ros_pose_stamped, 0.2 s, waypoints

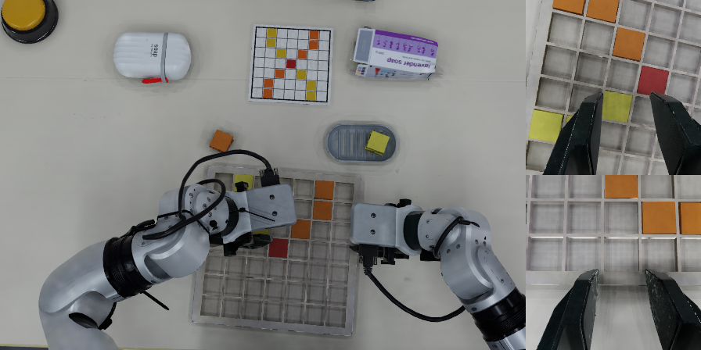R 214 -112 18, 5 60 -80, 100 -8 0, 34. L 223 16 45, -2 -50 -87, -99 -11 9, 34. Camera 141 3 864, 18 2 -98, -1 -100 -2
right_pose: {position: {x: 0.2139, y: -0.1122, z: 0.0177}, orientation: {x: -0.698, y: -0.642, z: -0.233, w: 0.218}}
right_gripper: {position: 0.0344}
left_pose: {position: {x: 0.2232, y: 0.0157, z: 0.0450}, orientation: {x: 0.728, y: -0.636, z: 0.161, w: 0.200}}
left_gripper: {position: 0.0339}

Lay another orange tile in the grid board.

right_pose: {position: {x: 0.2138, y: -0.1151, z: 0.0139}, orientation: {x: -0.705, y: -0.639, z: -0.227, w: 0.209}}
right_gripper: {position: 0.0338}
left_pose: {position: {x: 0.2664, y: 0.0390, z: 0.0460}, orientation: {x: 0.831, y: -0.501, z: 0.186, w: 0.155}}
left_gripper: {position: 0.0331}
